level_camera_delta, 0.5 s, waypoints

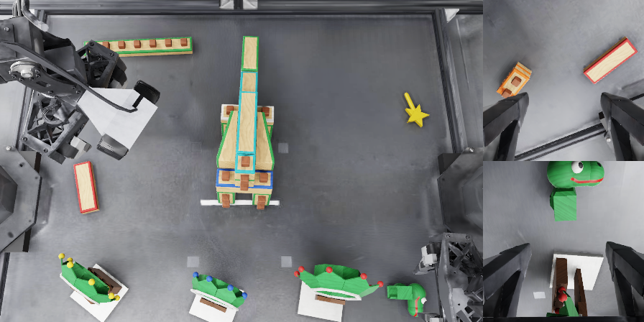R 284 701 -3, -16 99 -2, -2 -3 -100, 56. L -201 575 224, 1 100 2, -48 2 -88, 56. Camera 806, 0 96 29, 100 0 0

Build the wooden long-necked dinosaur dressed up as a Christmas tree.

R503507505503500497501 L417577487498589505501
